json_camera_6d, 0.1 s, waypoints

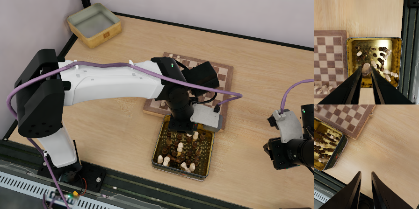R 304 119 619, -12 12 99, 97 -18 14, 20. L 96 72 675, 31 56 77, -25 83 -50, 17. Camera 725, 0 -52 -85
{"right": {"position": [0.304, 0.119, 0.619], "rotation": [-0.198, -0.975, 0.100, 0.973, -0.183, 0.141], "gripper": 0.020}, "left": {"position": [0.096, 0.072, 0.675], "rotation": [0.915, 0.036, -0.401, -0.252, 0.828, -0.500], "gripper": 0.017}}

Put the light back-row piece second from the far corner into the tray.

{"right": {"position": [0.315, 0.126, 0.617], "rotation": [-0.147, -0.981, 0.127, 0.987, -0.136, 0.089], "gripper": 0.019}, "left": {"position": [0.104, 0.092, 0.677], "rotation": [0.907, 0.033, -0.419, -0.268, 0.813, -0.517], "gripper": 0.000}}
